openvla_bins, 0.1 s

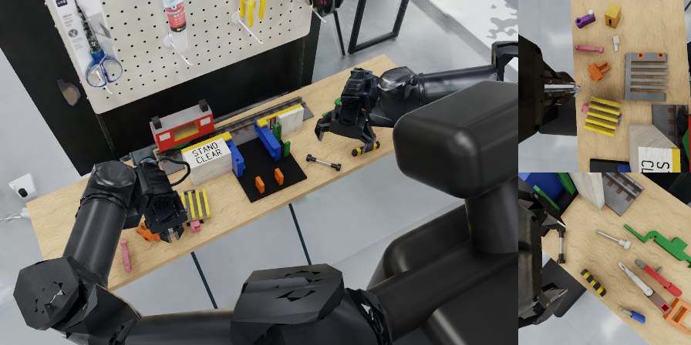R 212 -66 1170, 0 57 82, 94 29 -19, 106. L -193 136 1008, 0 57 82, 90 -36 25, 11. Camera 1080, 0 -56 -83

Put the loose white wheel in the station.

135 123 128 128 128 128 254 136 123 124 128 124 124 0
